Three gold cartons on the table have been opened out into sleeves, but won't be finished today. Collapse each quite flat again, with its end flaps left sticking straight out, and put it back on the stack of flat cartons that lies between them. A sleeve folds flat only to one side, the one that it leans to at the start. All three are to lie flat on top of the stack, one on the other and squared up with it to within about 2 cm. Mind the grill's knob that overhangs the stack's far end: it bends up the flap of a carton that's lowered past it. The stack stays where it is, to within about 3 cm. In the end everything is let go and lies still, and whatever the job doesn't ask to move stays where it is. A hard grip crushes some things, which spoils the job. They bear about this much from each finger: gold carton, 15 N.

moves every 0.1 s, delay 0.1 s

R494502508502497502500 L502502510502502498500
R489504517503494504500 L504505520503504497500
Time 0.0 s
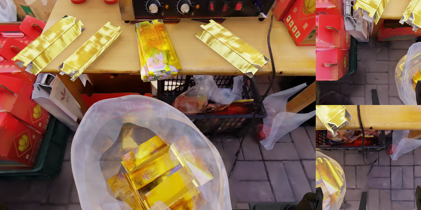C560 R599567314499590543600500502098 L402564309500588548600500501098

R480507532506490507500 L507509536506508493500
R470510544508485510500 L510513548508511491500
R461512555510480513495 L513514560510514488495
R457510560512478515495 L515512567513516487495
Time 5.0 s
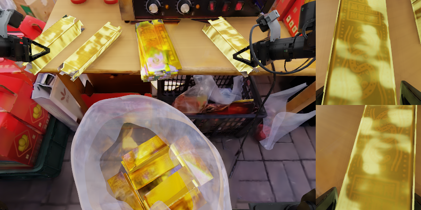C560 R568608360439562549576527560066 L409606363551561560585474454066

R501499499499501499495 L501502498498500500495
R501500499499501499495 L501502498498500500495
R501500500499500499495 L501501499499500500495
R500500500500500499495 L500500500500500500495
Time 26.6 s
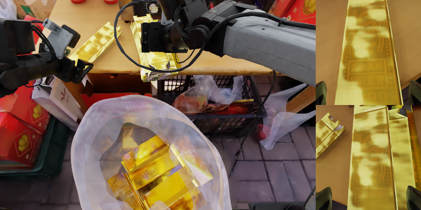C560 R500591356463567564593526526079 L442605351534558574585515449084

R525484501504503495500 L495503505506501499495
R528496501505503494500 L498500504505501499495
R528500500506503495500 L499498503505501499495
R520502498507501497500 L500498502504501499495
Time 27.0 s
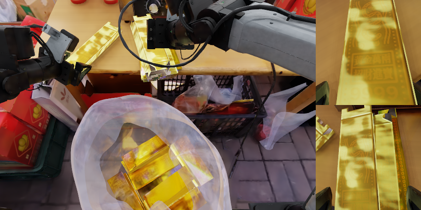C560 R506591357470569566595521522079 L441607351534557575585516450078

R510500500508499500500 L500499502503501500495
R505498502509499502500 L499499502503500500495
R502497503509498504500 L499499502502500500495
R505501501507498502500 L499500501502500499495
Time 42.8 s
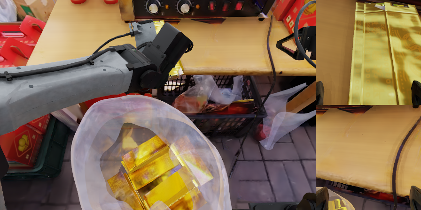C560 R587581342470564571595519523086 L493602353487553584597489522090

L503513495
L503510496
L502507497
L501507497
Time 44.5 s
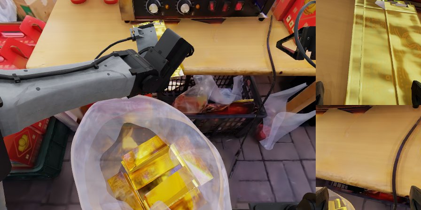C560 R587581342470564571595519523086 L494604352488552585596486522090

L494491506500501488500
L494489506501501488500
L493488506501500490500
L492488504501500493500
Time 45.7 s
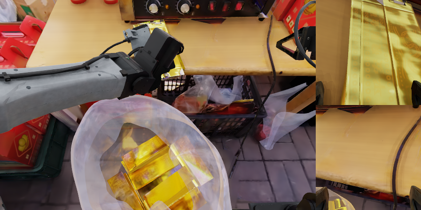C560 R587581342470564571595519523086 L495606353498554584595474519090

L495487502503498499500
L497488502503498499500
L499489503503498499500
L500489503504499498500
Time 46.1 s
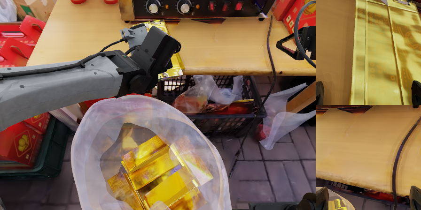C560 R587581342470564571595519523086 L493606353497556583595475520090

L501489503504499498500
L501489503504499498500
L502490503503499498500
L502491503503499498500
L503493503503499498500
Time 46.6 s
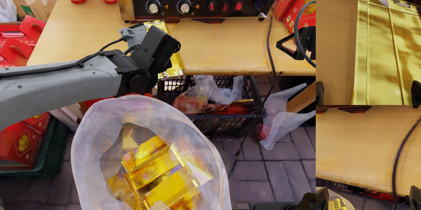C560 R587581342470564571595519523086 L492605353496555583595475521090

L503493503502500498500
L504493503502500498500
L504494502502500498500
L504494502
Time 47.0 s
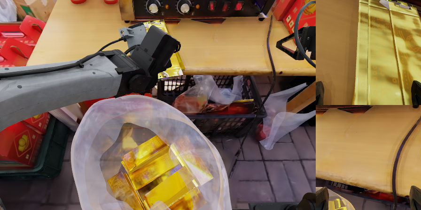C560 R587581342470564571595519523086 L492604353495554584595475521090

L504494502
L503495502
L503497501
hold
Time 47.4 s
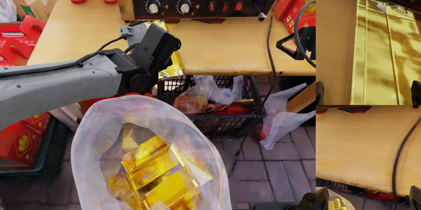C560 R587581342470564571595519523086 L493603354496553585594474521090

hold
hold
L504501500
L508501501
L511502502
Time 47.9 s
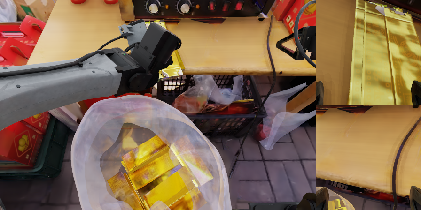C560 R587581342470564571595519523086 L493602354496552585594473521090

L512508502
L511518499496500503500
L508528497494500505500
L505536496492500507500
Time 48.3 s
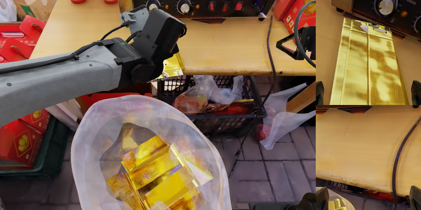C560 R587581342470564571595519523086 L497593356499547588592466519090

L502539496492500508500
L501537496492500507500
L501535496493500507500
L501534496493500506500
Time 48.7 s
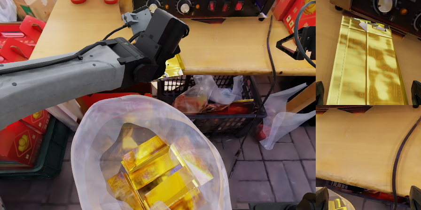C560 R587581342470564571595519523086 L497594356499548588592467519090

L501534497493500506500
L501530497494501506500
L500520497496501504500
L500507498
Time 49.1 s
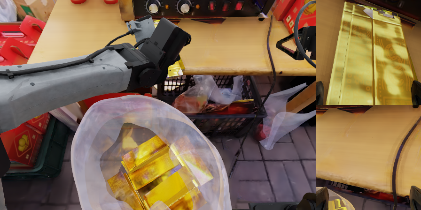C560 R587581342470564571595519523086 L498601356496552585594473521090

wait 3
L502501501
L504501503
L505501506
L507501509
L508500511
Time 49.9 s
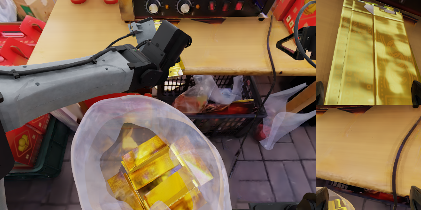C560 R587581342470564571595519523086 L498602356496553585594473521090

L507500511
L505500510
L504501510
L504501508
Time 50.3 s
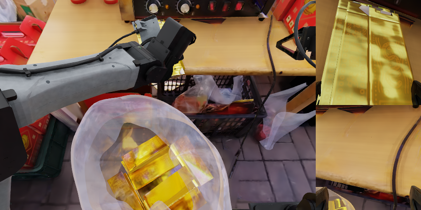C560 R587581342470564571595519523086 L501602358496552585594473521090

L503501507
L502501506
L501501505
L500501505
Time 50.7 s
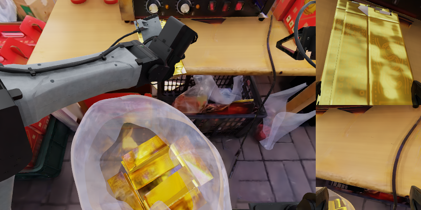C560 R587581342470564571595519523086 L501602359496552585594473521090

L500501505
L500501505
L500501504
L499500503
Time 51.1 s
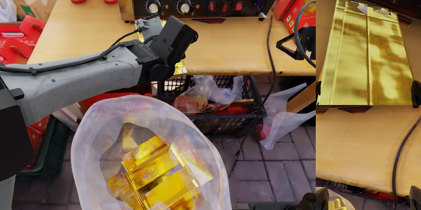C560 R587581342470564571595519523086 L502602360497552585594473520090

L499500502
hold
hold
hold
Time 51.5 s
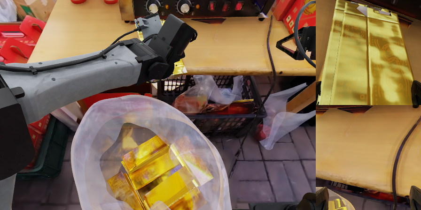C560 R587581342470564571595519523086 L502602360497553585594473520090

hold
L499499500500499500509
L499498500500499500509
L498492499500499500505
L496487499
L494477499
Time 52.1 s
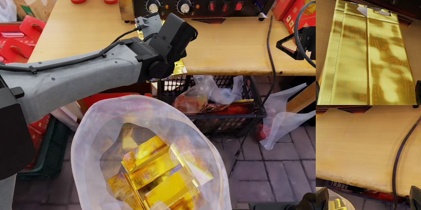C560 R587581342470564571595519523086 L502602360497553585594474520098

L492468498
L489456497
L485447494
L473441485
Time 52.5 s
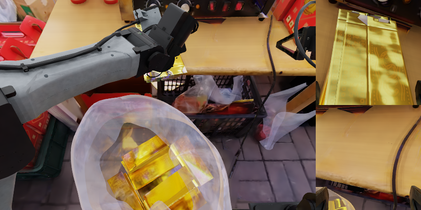C560 R587581342470564571595519523086 L500597361495554584595475521098

L462435477502500498500
L448440470503501497500
L438454466503500497500
L437472467
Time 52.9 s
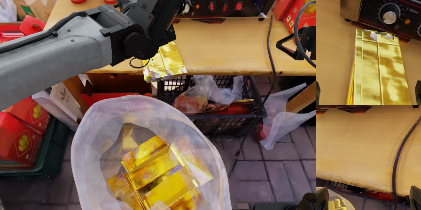C560 R587581342470564571595519523086 L489584355495555584594475522098

L444479471503501497500
L457481476504502496500
L465479479505502496500
L476478485505502495500
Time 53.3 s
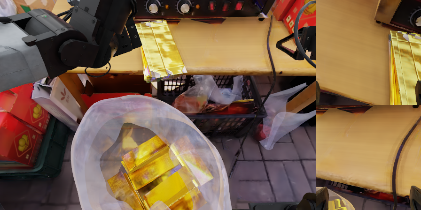C560 R587581342470564571595519523086 L470581346493557582595478524098

L482481488505502495500
L490485492505502496500
L495488494505502496500
L498487496505502496500
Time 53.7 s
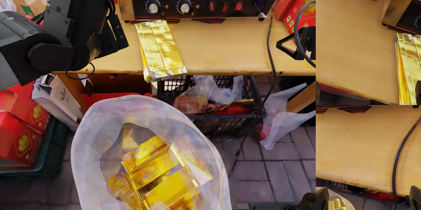C560 R587581342470564571595519523086 L465579344494556582595477523098

L499486496505501496500
L498485496505501496500
L498485496505500496500
L498486496505500496500
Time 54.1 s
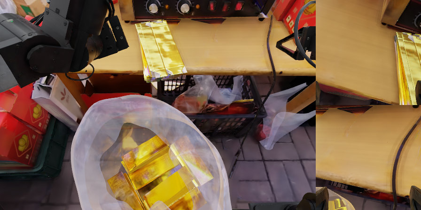C560 R587581342470564571595519523086 L465579343495556583595477521098

L499490498503500497500
L500497499
hold
L501503500
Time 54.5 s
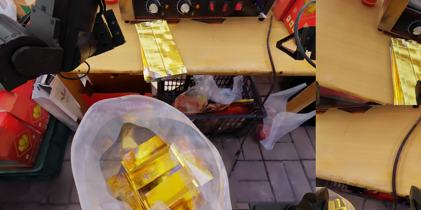C560 R587581342470564571595519523086 L464575343497552585594473520098

L501503500
L501503500
L501503500
L501503500
L501503500
L500503500
L500503500
L500502500
L500503500
L500502500
L500503500
L500502500
L500502500
L500502500
L500502500
L500502500
L500502500
L500502500
hold
L500502500
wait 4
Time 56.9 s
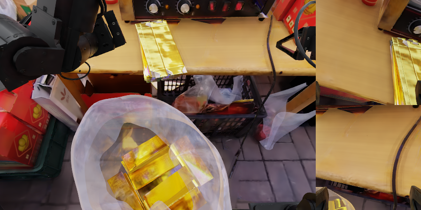C560 R587581342470564571595519523086 L464576343497553585594473520098

done
